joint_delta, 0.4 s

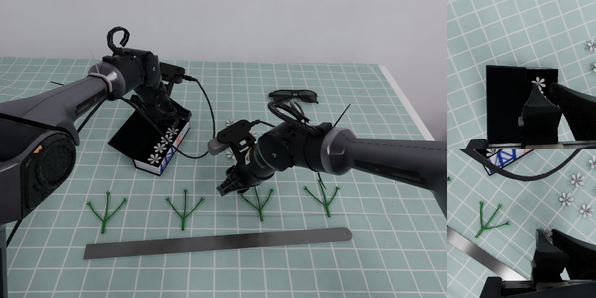R joints 39 110 -71 1 30 -1, 345 -15 40, 32 27 -91, 62 -78 -1, 22. L joints -20 126 -106 -2 52 5, 505 149 52, 32 -12 -94, -35 -94 0, 27. Camera 26 34 542, 63 -3 -78, -1 -100 4

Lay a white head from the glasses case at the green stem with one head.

R504505507494482498493 L500500500500500500499
